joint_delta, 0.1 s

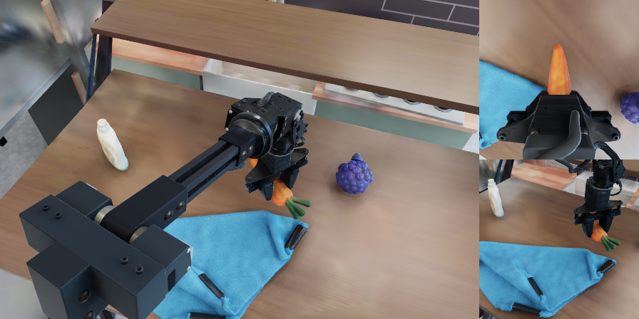R joints -12 16 3 4 70 -65, 349 -65 61, 2 -2 -100, 78 -62 3, 28. Camera 14 -137 556, 57 22 -79, 36 -93 0

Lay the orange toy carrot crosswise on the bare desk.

R438493506506509391489
